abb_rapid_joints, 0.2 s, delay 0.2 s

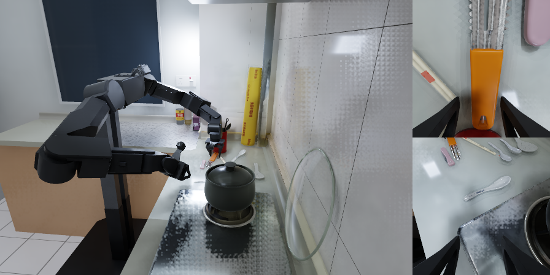R joints -14 72 42 -115 -56 23 24, 318 -228 117, 37 67 -65, 88 -48 0, 49. L joints 59 -39 -82 83 48 -50 -67, 414 202 16, 2 2 -100, -99 14 -2, 49. Camera 516 -1138 614, -11 93 -34, 99 11 0
T_ROB_R: MoveAbsJ [-14.4,72.2,41.6,-115.0,-55.6,22.5,23.9], vmax, fine, tool0;
T_ROB_R: g_MoveTo 49.4;
T_ROB_L: MoveAbsJ [59.1,-38.7,-82.0,83.2,47.7,-50.1,-67.3], vmax, fine, tool0;
T_ROB_L: g_MoveTo 49.0;

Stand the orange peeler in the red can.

T_ROB_R: g_MoveTo 50.1;
T_ROB_L: MoveAbsJ [58.5,-38.1,-82.0,82.3,47.1,-50.4,-66.2], vmax, fine, tool0;
T_ROB_L: g_MoveTo 49.3;
